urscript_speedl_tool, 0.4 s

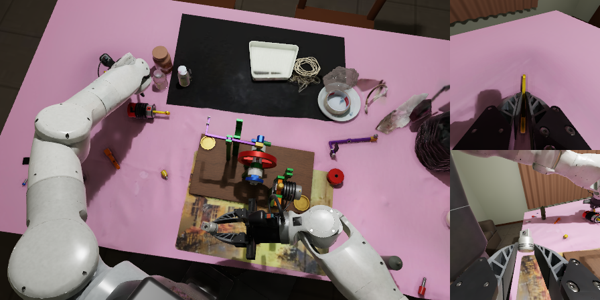R -17 790 62, -96 26 1, 8 25 97, 27. L -398 943 594, -52 73 44, 64 0 77, 5. Camera 960, 0 95 33, 100 0 0

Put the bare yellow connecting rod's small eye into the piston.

speedl(in_tool([0.000, 0.000, 0.000, 0.00, 0.00, 0.00]), a=5) # right
rq_move(255) # right
speedl(in_tool([0.012, 0.000, -0.013, 0.00, 0.00, 0.00]), a=5) # left
rq_move(255) # left
